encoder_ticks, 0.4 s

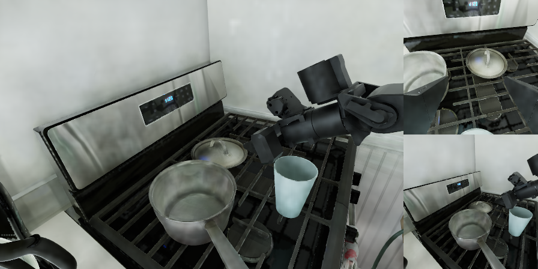R joints -12 87 64 -9 -1 0, 449 -92 231, 84 -16 -52, -19 -98 -1, 86. Camera 293 332 496, 53 -69 -49, -82 -57 -7
1912,3037,2778,1945,2035,2047,86

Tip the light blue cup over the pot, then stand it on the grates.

1920,2685,2500,1908,2048,2054,86
